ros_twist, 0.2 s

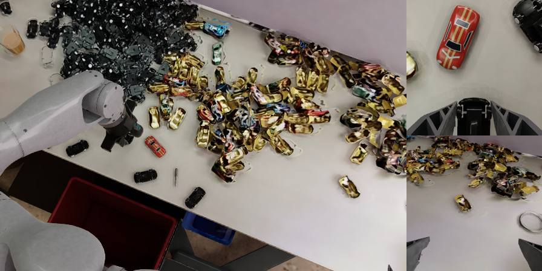R 252 -397 192, 75 32 -58, 39 -92 -1, 78. L 325 327 46, -1 -14 -99, -100 5 1, 30. Camera 94 12 1099, 28 12 -95, 38 -93 0

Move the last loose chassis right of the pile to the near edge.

right_twist: {linear: {x: 0.000, y: 0.000, z: 0.000}, angular: {x: 0.00, y: 0.00, z: 0.00}}
right_gripper: {position: 0.078}
left_twist: {linear: {x: -0.001, y: 0.000, z: -0.005}, angular: {x: 0.00, y: 0.00, z: 0.00}}
left_gripper: {position: 0.020}
